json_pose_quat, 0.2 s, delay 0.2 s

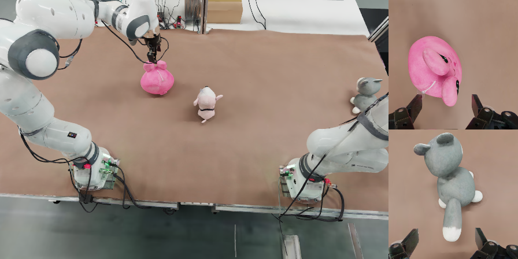R 307 -961 179, 37 12 -92, -5 -99 -14, 83. L 521 242 237, 11 -1 -99, 98 -13 11, 72. Camera -265 7 1064, 41 2 -91, 6 -100 1
{"right": {"position": [0.307, -0.961, 0.179], "rotation": [0.066, -0.979, 0.037, -0.187], "gripper": 0.083}, "left": {"position": [0.521, 0.242, 0.237], "rotation": [0.042, 0.752, 0.656, 0.039], "gripper": 0.072}}

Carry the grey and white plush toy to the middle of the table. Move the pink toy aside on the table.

{"right": {"position": [0.317, -0.966, 0.165], "rotation": [0.073, -0.977, 0.033, -0.199]}, "left": {"rotation": [0.043, 0.752, 0.657, 0.039], "gripper": 0.071}}
